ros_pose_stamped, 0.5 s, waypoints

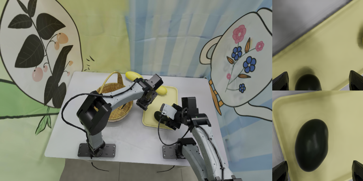R 175 -158 102, 39 37 -84, 89 -39 24, 78. L 261 -48 104, 20 -19 -96, 76 -59 27, 72. Camera -127 34 877, 51 -1 -86, 2 -100 2
right_pose: {position: {x: 0.1752, y: -0.1577, z: 0.1024}, orientation: {x: -0.787, y: -0.550, z: -0.277, w: 0.039}}
right_gripper: {position: 0.0782}
left_pose: {position: {x: 0.2605, y: -0.0478, z: 0.1036}, orientation: {x: 0.890, y: 0.434, z: 0.048, w: 0.130}}
left_gripper: {position: 0.0720}

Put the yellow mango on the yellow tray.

right_pose: {position: {x: 0.2283, y: -0.1374, z: 0.1183}, orientation: {x: -0.791, y: -0.531, z: -0.294, w: 0.072}}
right_gripper: {position: 0.0793}
left_pose: {position: {x: 0.1426, y: 0.0288, z: 0.1272}, orientation: {x: 0.932, y: 0.318, z: 0.049, w: 0.169}}
left_gripper: {position: 0.0716}
